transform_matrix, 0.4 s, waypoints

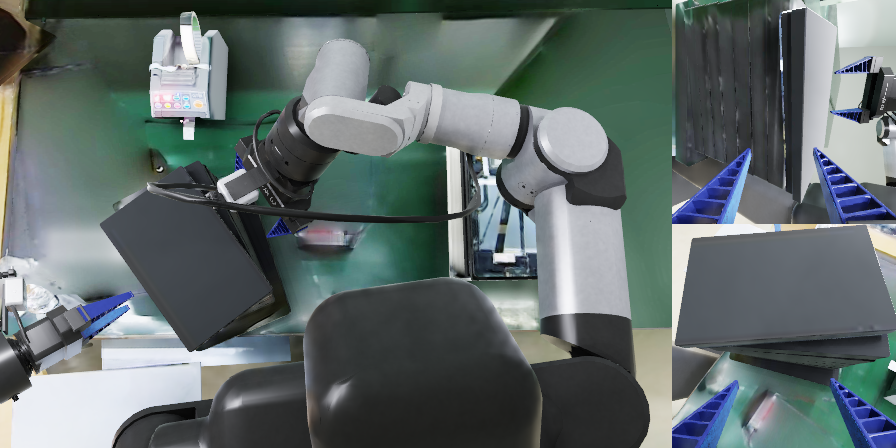R 313 123 261, -28 54 -79, 90 44 -2, 92. L 201 339 247, 43 -77 -47, 21 -42 88, 65. Camera 133 22 1122, 16 -2 -99, -15 -99 0
right matrix: -0.337 0.899 -0.281 0.313 0.717 0.438 0.542 0.123 0.610 -0.019 -0.792 0.261; gripper: 0.092
left matrix: 0.879 0.212 0.428 0.201 0.477 -0.422 -0.771 0.339 0.018 0.881 -0.472 0.247; gripper: 0.065

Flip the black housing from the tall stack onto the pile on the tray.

right matrix: -0.391 0.878 -0.275 0.318 0.707 0.478 0.522 0.127 0.589 0.010 -0.808 0.262
left matrix: 0.879 0.220 0.423 0.202 0.477 -0.414 -0.775 0.338 0.005 0.883 -0.469 0.245; gripper: 0.064
